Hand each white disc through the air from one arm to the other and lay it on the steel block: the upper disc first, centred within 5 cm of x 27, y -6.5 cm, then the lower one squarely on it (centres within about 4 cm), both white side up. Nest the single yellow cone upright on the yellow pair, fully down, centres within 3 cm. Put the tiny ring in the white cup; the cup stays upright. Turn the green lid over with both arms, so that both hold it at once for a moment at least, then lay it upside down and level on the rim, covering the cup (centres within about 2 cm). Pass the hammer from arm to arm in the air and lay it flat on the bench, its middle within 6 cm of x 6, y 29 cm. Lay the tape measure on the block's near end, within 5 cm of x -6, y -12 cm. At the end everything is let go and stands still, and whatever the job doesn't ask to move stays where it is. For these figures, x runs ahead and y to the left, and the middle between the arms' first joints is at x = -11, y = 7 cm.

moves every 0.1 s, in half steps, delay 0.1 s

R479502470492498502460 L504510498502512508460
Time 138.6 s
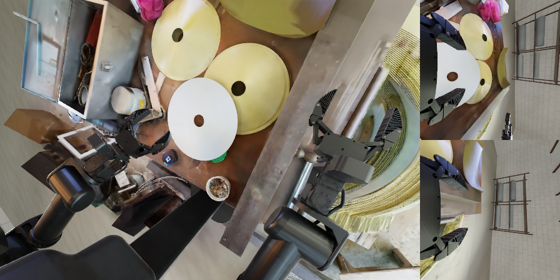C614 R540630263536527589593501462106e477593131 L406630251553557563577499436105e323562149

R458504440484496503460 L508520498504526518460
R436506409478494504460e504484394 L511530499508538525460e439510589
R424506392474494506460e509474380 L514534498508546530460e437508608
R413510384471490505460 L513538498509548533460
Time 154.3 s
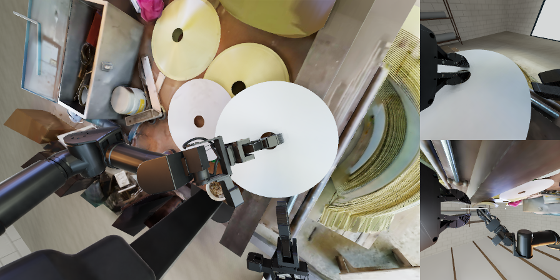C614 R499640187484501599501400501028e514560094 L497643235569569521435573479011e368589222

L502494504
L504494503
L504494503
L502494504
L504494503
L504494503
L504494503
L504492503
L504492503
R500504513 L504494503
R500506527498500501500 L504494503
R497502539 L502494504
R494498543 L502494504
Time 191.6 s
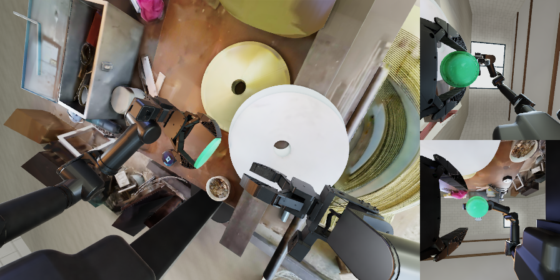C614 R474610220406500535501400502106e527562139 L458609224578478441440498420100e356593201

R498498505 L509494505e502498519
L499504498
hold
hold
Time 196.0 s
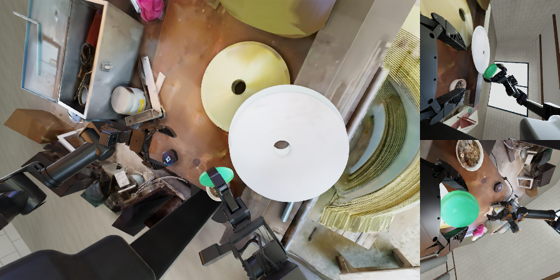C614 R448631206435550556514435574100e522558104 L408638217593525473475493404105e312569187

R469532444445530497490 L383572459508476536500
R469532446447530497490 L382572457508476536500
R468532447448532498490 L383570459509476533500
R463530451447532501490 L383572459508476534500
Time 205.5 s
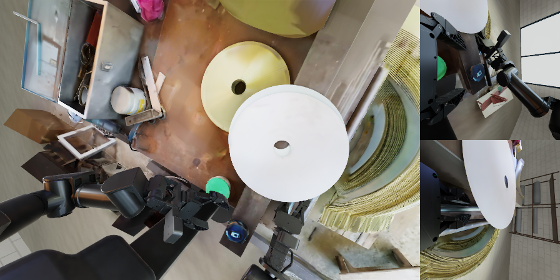C614 R514677193528550582594501467031e468582092 L452642167560561448434500425105e332585187

R499502507e516500501 L427474620
R496502502 L439480598
L451486579
L473492540
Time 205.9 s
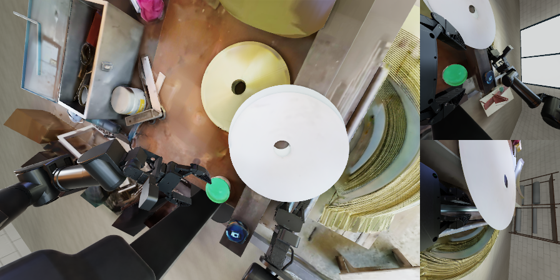C614 R514677195528550582594501467031e470582093 L440637187560561448434501425105e322579196

L488500517
hold
hold
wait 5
R500502500498500501470
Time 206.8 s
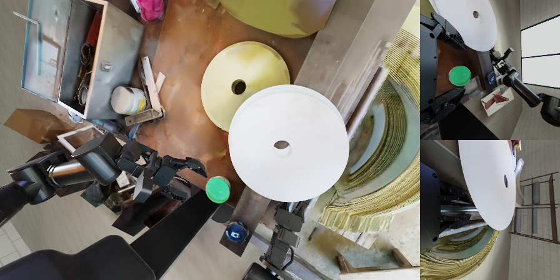C614 R514677195528550582594501467031e470582093 L437636191560561449435501424105e320577198

R500504500498500501470
R503504496500500500478
R503504496500500500482
R503504496500500500482
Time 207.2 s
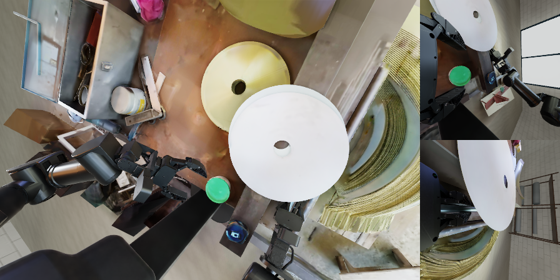C614 R514677195527550582595502468019e470582093 L437636191560561449435501424105e320577198

R503504496498500501482
R501504497
R500504496
R502504495
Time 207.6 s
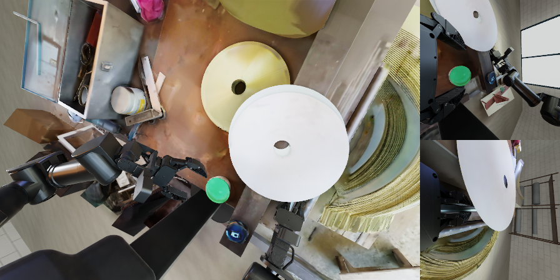C614 R514677196527550582595502468019e470582093 L437636191560561449435501424105e320577198

R502504495
R502504495
R502504495
R502504495
R502502495
R500502496
R500494482 L502494513504498500460
R499486470 L504490527509498500460
R497474453 L507482541513496498460
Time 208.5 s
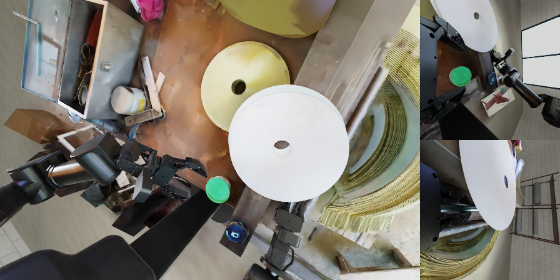C614 R513677192527552581595502468019e470580090 L437635193560563451435502424086e320577198

R496462446504498498490 L506478550514494498460
R494462427505490497490 L506478555515492499470
R492466415505482497490 L507478556517492498480
R492478400503478496490 L509476556516492497490
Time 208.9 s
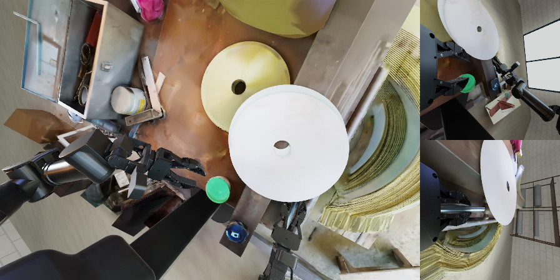C614 R511673176521552583597502475019e471573082 L438631203562567460439511422042e319576200

R491480398503478496490 L509476556516492497500
R489476399504478498490 L506478555516492497500
R489472399505478497490 L506476555516494497500
R495426429512480497490 L506478555517494498500
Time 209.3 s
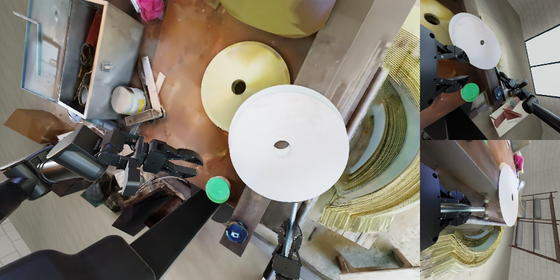C614 R507671157508551585599503489019e474566076 L439628212565570470442519421040e318576202

R501384460519482498490 L509476556517492498500
R501352497524482495490 L508476554516492497500
R499350512524484495490 L509476556516492497500
R479374557520476490490 L507478556515492499500
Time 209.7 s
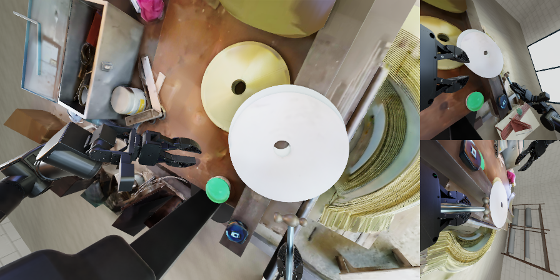C614 R507651149498543590600502501019e478556069 L440624223567572481447528420040e318575204

R461404594515468484490 L509476556516494497500
R447434625512462479490 L506478544514496498500
R445456635508462476490 L506484535511496499500
R444464642508462476490 L504490518
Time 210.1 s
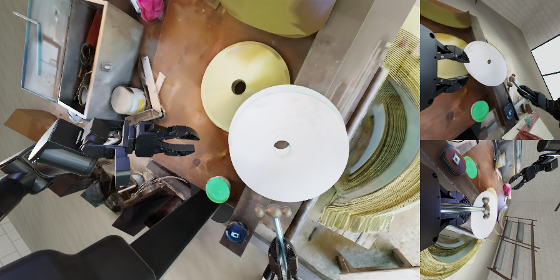C614 R497638168480541589596489527019e487549068 L441620233568573492450537422040e319575206

R444460647509462478490 L503496505
R442462648509462478490
R440460647511462477490e542556555
R436460644509460478490
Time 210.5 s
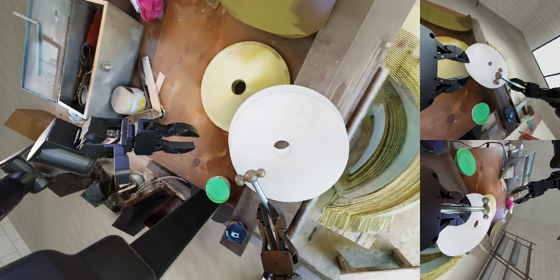C614 R488637191466545583585476548019e495556075 L441619234568573492451538422040e319576207

R434460643510460480490
R418460635511456486490
R402464625510454493490
R411468601511462499490
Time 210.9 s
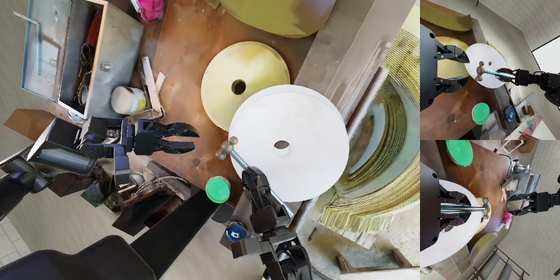C614 R471635217446550568561467572019e502570093 L441619234568573492451538422040e319576207

R427472579510470502490
R459478544507482501490
R483476524509494500490
R494480512507498501490
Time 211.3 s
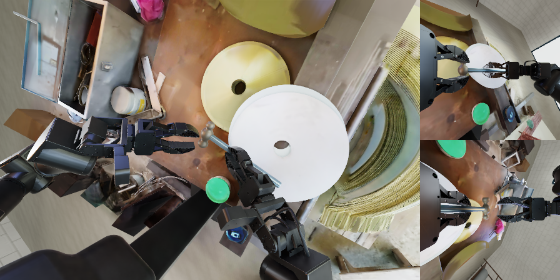C614 R463634226438549562552466579019e502578104 L441619234568573492451538422040e320576207

R493482508505498502490
R493480508
R491478509505498502490
R491478509507498501490
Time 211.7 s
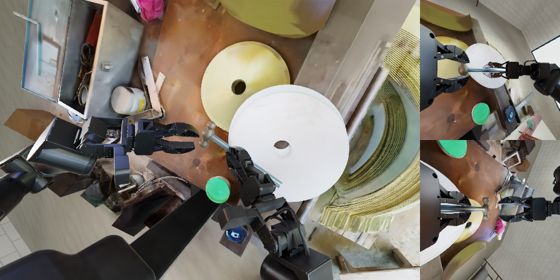C614 R463634226438549562551466579019e502578105 L441619234568573492451538422040e320576207

R491478509507498501490
R493480508507498501490
R493480508505498502490
R493480508
R493480508
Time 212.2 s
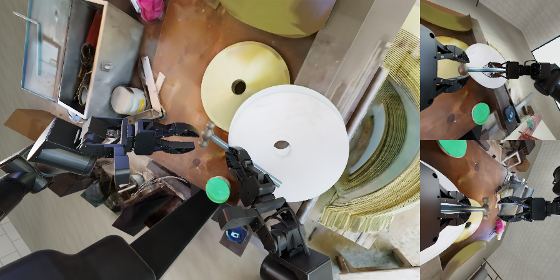C614 R463634226438549562551466579019e502578105 L441619234568573492451538422040e320576207

R491480509507498501490
R491480509507498501490
R493480508505498502490
R493480508
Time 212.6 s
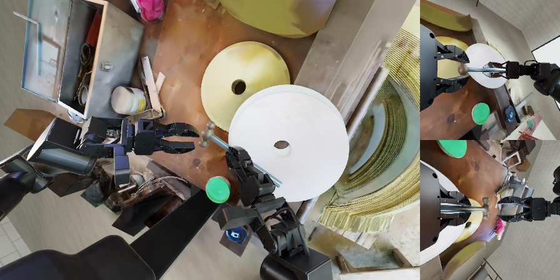C614 R463634226438549562551465579019e502578105 L441619234568573492451538422040e320576207

R493480508505498502490
R493478508507498501490
R491478509507498501490
R493480508507498501490
R493480508505498502490
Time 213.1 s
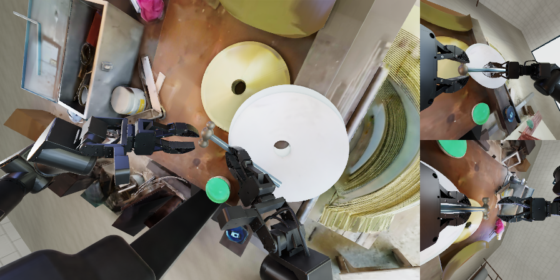C614 R463634226438549562551465579019e502578105 L441619234568573492451538422040e320576207

R493480508
R493480508
R494478510507498501490
R494478510507498501490
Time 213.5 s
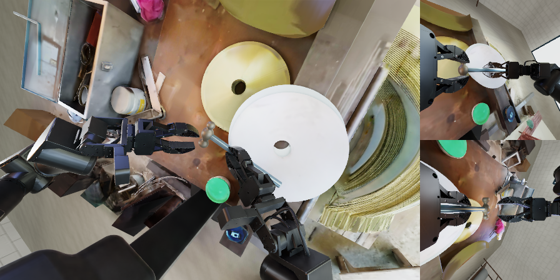C614 R463634226438549561551466579019e502578105 L441619234568573492451538422040e320576207

R494480510507498501490 L515514495
R494480510505498502490 L531528490
R494480510505500502490 L547544482496500502500
R493480508505500502490 L555554480
R491478509507498501490 L548548484
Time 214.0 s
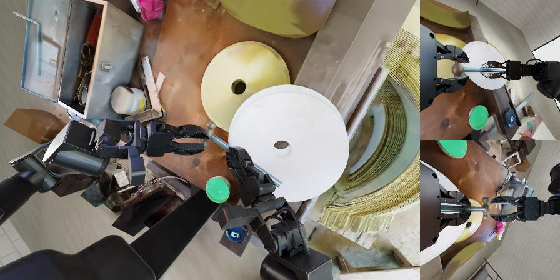C614 R463634226438549562552466579019e502578105 L450627232568573492451537421040e326581207

R493478508507498501490 L537542489
R494478510507498501490 L526530494
R494480510507498501490 L520524495
R494480510505498502490 L510512497
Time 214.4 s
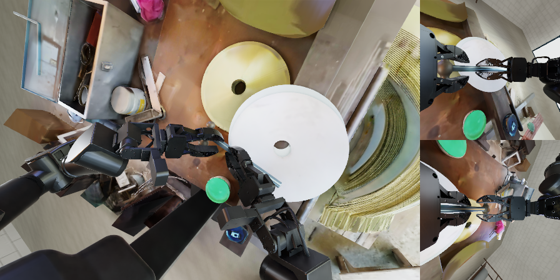C614 R463634226438549562551466579019e502578104 L455633230568573492451536421040e332584206

R494480510505498502490 L504504498
R494480510505498502490
R491478509507498501490
R491478509507498501490
R491478509507498501490
R493480508505498502490
R493480508505498502490
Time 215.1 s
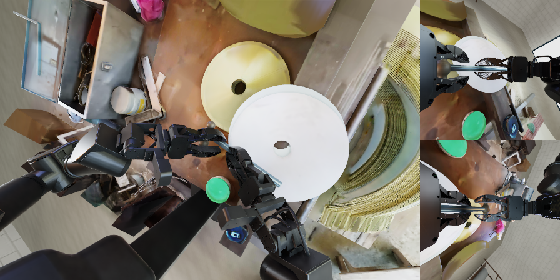C614 R463633226438549562551465579019e502578105 L456634230568573492451537421040e333585206

R495484507
R495486507
R495486507
R496486506
R496486506
R496486506
R496486506
R496486506
R496490506
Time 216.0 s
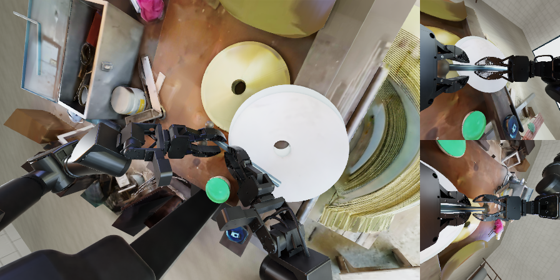C614 R462632227438548562551465578019e502578105 L456634230567573492451537421040e333585206

R497494504
R498496501
hold
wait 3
L500490504501500502460
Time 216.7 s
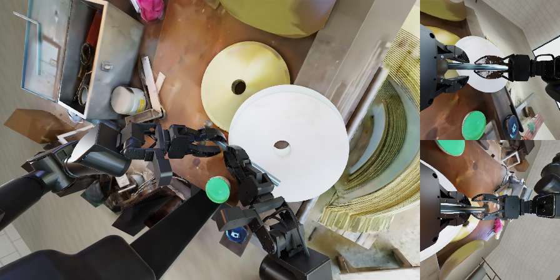C614 R462631227438547562551464578019e502578105 L456634230567573492451536421040e334585207

L502480508501500502460
L504484505500500500470
R505502502 L503494496497500499481
R504504500 L503496496499500498481
